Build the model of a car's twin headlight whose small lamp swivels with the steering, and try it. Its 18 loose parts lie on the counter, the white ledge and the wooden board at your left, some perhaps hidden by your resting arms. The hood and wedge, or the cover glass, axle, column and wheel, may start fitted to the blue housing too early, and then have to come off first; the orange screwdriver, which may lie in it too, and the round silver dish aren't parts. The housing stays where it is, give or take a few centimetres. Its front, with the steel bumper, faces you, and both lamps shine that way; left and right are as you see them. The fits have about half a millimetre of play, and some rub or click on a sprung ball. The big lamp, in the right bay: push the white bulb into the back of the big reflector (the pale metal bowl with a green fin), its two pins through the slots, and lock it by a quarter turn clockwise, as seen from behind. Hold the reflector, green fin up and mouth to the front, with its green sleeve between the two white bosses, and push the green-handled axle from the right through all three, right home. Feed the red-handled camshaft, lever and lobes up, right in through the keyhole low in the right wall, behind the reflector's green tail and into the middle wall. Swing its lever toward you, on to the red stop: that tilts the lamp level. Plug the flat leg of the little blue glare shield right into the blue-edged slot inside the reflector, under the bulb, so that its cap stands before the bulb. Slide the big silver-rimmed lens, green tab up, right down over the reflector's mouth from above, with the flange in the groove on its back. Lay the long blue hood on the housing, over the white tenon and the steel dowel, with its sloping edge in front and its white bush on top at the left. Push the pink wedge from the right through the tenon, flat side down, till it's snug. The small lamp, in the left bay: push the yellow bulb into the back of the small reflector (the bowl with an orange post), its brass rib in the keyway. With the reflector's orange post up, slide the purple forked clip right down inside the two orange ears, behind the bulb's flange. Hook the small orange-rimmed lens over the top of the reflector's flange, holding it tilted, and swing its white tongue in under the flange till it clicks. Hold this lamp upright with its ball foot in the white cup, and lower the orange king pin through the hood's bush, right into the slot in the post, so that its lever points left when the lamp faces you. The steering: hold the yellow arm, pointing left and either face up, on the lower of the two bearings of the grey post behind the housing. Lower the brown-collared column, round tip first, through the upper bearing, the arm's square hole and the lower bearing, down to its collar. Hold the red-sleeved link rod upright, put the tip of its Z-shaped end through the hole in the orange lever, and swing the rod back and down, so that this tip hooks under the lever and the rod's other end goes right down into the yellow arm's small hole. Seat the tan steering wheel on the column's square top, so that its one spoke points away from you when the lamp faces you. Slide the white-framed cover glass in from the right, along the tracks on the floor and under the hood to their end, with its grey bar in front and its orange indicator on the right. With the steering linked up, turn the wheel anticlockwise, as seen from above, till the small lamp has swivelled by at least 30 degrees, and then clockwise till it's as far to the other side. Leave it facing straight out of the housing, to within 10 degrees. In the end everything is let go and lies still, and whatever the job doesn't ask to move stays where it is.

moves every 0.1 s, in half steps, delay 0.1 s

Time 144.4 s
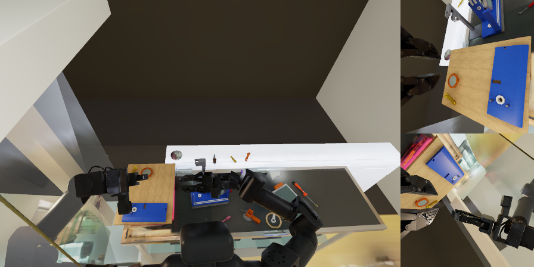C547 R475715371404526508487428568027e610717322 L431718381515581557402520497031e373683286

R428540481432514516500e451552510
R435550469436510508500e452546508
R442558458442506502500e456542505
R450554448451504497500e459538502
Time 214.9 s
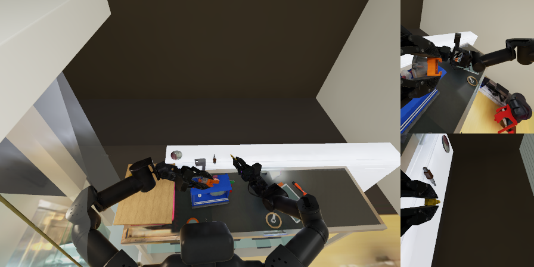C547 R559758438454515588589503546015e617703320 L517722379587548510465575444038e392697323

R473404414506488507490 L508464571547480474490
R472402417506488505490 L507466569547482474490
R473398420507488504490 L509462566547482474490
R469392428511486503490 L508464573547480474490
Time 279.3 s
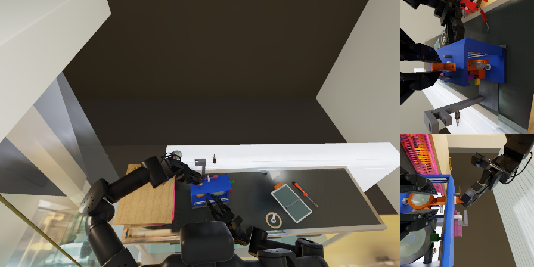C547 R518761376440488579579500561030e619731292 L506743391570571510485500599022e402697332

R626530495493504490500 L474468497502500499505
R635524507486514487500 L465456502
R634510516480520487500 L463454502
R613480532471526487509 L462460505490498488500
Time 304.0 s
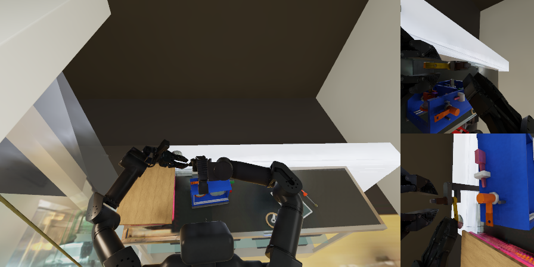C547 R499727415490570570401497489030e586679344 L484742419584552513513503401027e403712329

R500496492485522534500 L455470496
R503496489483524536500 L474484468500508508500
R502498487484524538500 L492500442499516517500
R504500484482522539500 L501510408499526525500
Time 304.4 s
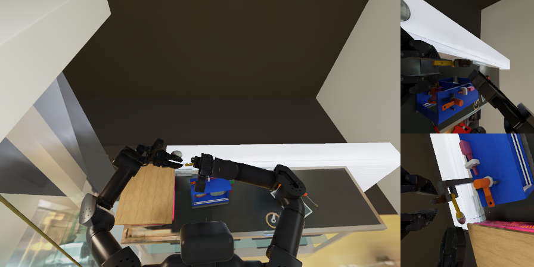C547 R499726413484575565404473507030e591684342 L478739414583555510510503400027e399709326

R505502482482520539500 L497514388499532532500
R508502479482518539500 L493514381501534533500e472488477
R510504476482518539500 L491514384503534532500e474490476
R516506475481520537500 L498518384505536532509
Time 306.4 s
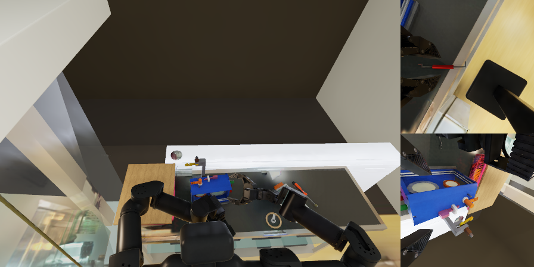C547 R540745382425548545515446583103e634690285 L520781342500600500415500448035e438706344

R605564461478520523500
R608566463479520521500
R607568461481518520500
R609568460483518520500
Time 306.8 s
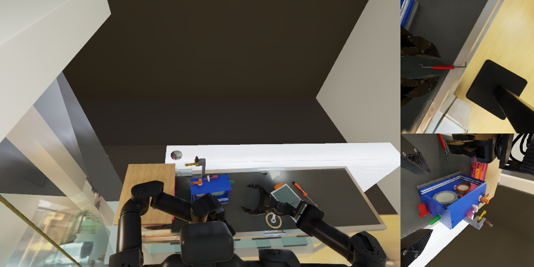C547 R560755375422540549535462586103e635685279 L520781343500600500415500448035e438706344

R609570458483518520500
R606570457482518518500
R603572454484518517500
R601574452486518517500
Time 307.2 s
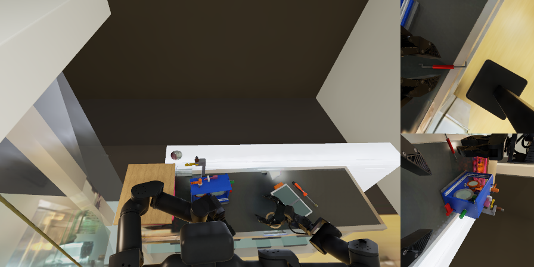C547 R582767367424533556551478583103e635690278 L520782343500600500415500448035e438706344

R598578451484516517500
R597578447486516517500
R595578446488516516500
R575570449487512514500
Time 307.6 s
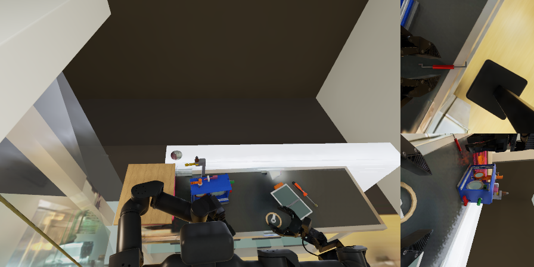C547 R603779359427527563564492577103e634702280 L520782343500600500415500448035e438706344

R556560455490508509500
R526534474495504504500
R503516489
hold
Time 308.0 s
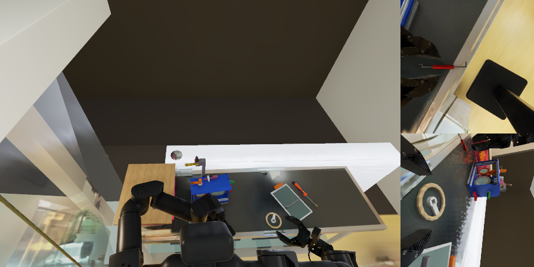C547 R613788352429526566568500573103e631712279 L520782343500600500415500448035e438706344

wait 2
L500518500
L499532498501498502500
L498536494
L503524495
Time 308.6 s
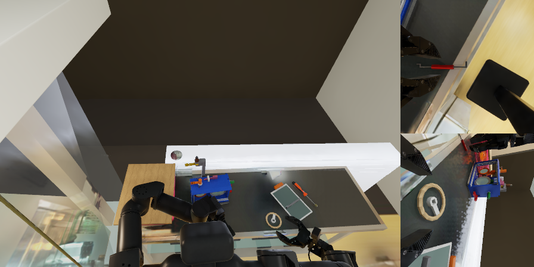C547 R613789352429526566568500573103e631712279 L520785343499600500415499447035e438707344

L501520498
L501518498
L501518496
L501514496e500522494
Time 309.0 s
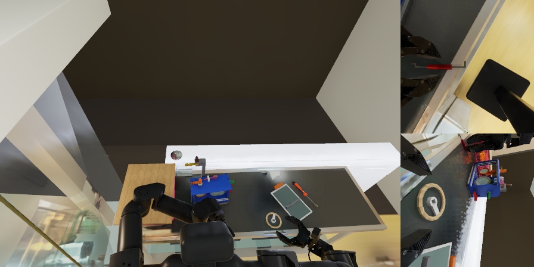C547 R613789352429526566568500573103e631712279 L520789343499600500415499447035e439709343

L501510496e500522494
L500512494
L501510498
L502510499
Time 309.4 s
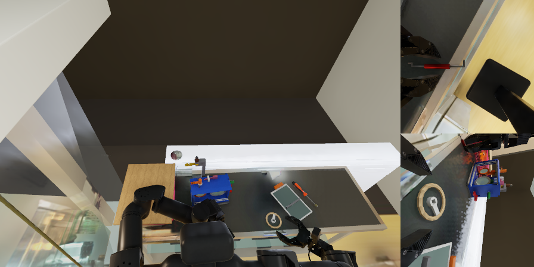C547 R613789352429526566568500573103e631712279 L520792343499600500415499447035e439712343

L501508498
L501506498
L501504498502500499465
L501502498502500499465
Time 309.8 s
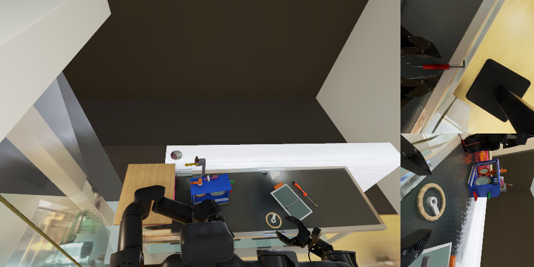C547 R613789352429526566568500573103e631712279 L520793343499600500415499447030e439713342

L501500496500502500475
L501500498500500500489
L501500498500500500489e501510496
L501500498500500500489
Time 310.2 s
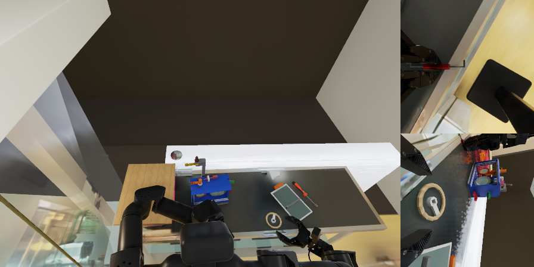C547 R613789352429526566568500573103e631712279 L520793343499600501415500447011e439713342

L501500496
hold
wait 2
L500478500
L500454500
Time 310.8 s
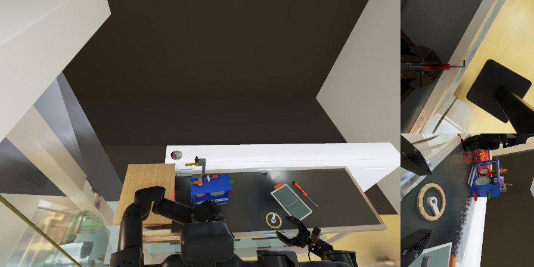C547 R613789352429526566568500573103e631712279 L519793342499600501415499447012e439713342

L504440505
L502440508
L478444511500496494490
L454448515497492488490
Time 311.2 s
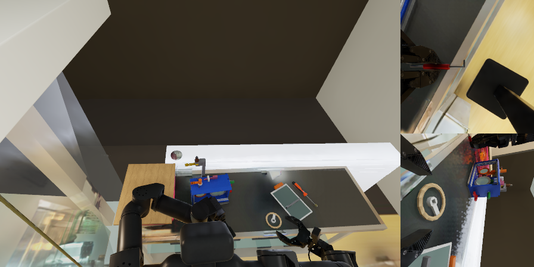C547 R613789352429526566568500573103e631712279 L519782342499600500415500447012e436709343

L431436528491484477490
L424422539486478467490
L425416549484472461490
L430418554483468457490
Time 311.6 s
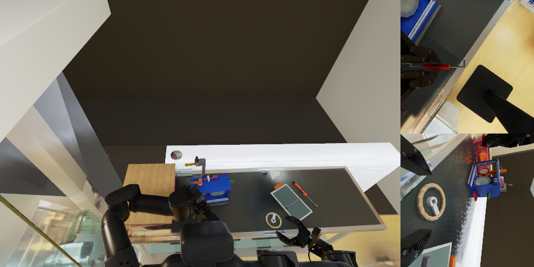C547 R613789352429526566568500573103e631712279 L507768346518598492422509438012e413708335

L437422556483468455490
L439426557481468456490
L444428560480466454490
L449430561480464454490
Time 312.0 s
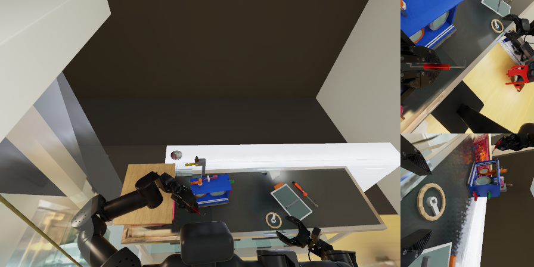C547 R613789352429526566568500573103e631712279 L496751355551585486442522422012e392710319

L453434559478466454490
L459436560478466452490
L465440560478466452490
L469444559478466452490
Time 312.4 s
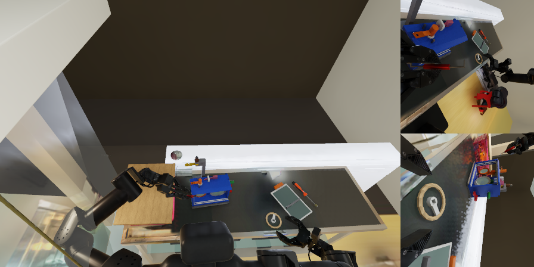C547 R613789352429526566568500573103e631712279 L489736366581558490470524408012e384710307

L477446559477466450490e494528466
L484450559477466450490e500536471
L502458556477468448490
L514468556475468449490
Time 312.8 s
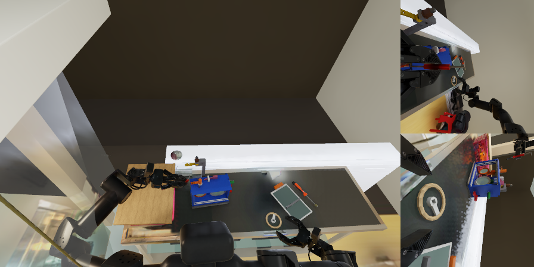C547 R613789352429526566568500573103e631712279 L486722379597523505502514401012e382715300

L534492540481478462490
L549512525489486476490
L536532510494494487490
L515550500
